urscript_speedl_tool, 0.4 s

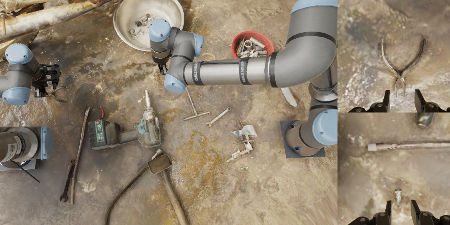R -25 1088 539, 0 100 2, 30 2 -96, 30. L -531 1083 434, -15 99 -1, 8 0 -100, 36. Camera 1150, 1 96 29, 100 -1 0

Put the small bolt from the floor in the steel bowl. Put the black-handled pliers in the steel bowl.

speedl(in_tool([-0.001, -0.002, 0.063, 0.00, 0.00, 0.00]), a=5) # right
rq_move(169) # right
speedl(in_tool([0.000, -0.001, 0.063, 0.01, 0.01, 0.01]), a=5) # left
rq_move(149) # left
